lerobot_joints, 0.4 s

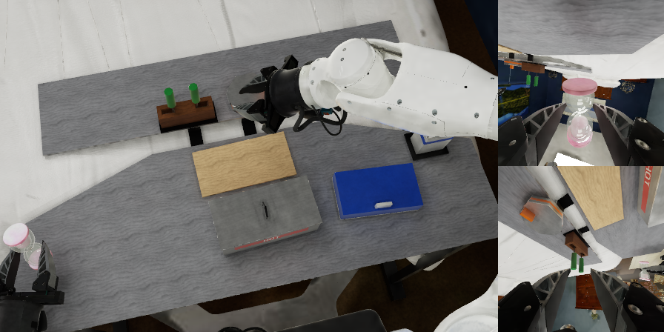R joints 21 -47 -34 -98 -87 -19 -15, 513 -19 335, 37 65 -66, -87 50 1, 39. L joints 46 13 20 -109 90 59 13, 338 408 253, 98 -20 -9, 18 97 -14, 43. Camera 72 65 1143, 35 -8 -93, -22 -98 0
{"right_j1.pos": 21.0, "right_j2.pos": -47.2, "right_j3.pos": -34.3, "right_j4.pos": -97.5, "right_j5.pos": -86.6, "right_j6.pos": -18.5, "right_j7.pos": -14.7, "right_grip.pos": 48, "left_j1.pos": 45.9, "left_j2.pos": 12.8, "left_j3.pos": 19.8, "left_j4.pos": -108.6, "left_j5.pos": 90.2, "left_j6.pos": 58.7, "left_j7.pos": 12.6, "left_grip.pos": 53}

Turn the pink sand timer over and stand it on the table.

{"right_j1.pos": 21.0, "right_j2.pos": -47.2, "right_j3.pos": -34.3, "right_j4.pos": -97.5, "right_j5.pos": -86.6, "right_j6.pos": -18.5, "right_j7.pos": -14.7, "right_grip.pos": 49, "left_j1.pos": -9.9, "left_j2.pos": 32.6, "left_j3.pos": 70.2, "left_j4.pos": -108.9, "left_j5.pos": 122.3, "left_j6.pos": 59.4, "left_j7.pos": 0.8, "left_grip.pos": 40}
